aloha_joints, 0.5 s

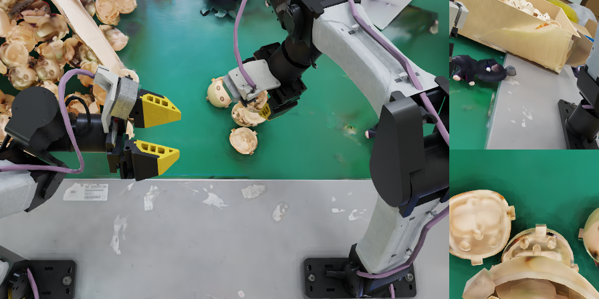R joints 20 113 87 -68 -25 -102, 313 -113 84, -19 38 -90, 86 50 3, 52. L joints -27 80 23 57 63 -27, 205 29 199, 0 -100 -1, -89 0 45, 76. Camera -7 -8 849, 28 -6 -96, -1 -100 6
[-0.469, 1.403, 0.394, 1.003, 1.102, -0.465, 0.81, 0.345, 1.973, 1.524, -1.181, -0.436, -1.774, 0.55]

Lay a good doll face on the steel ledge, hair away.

[-0.469, 1.403, 0.394, 1.002, 1.102, -0.465, 0.81, 0.320, 1.618, 1.114, -0.779, -0.621, -1.660, 0.42]
